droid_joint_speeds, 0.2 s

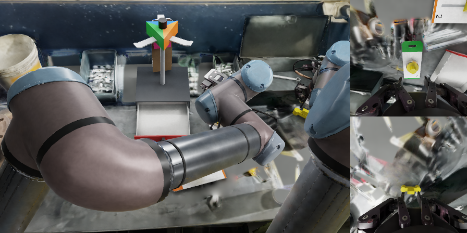R joints 62 -65 107 -146 -92 10, 619 -503 59, 20 -15 -97, 61 79 0, 40. L joints 34 -49 78 -126 -66 -70, 615 -185 69, 41 12 -91, -28 96 1, 66. Camera 5 3 847, 59 -4 -81, -3 -100 3

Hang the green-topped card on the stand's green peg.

[0.00, 0.00, 0.00, 0.00, 0.00, 0.00, 0.54, 0.01, 0.03, 0.02, -0.06, -0.01, 0.01, 0.09]
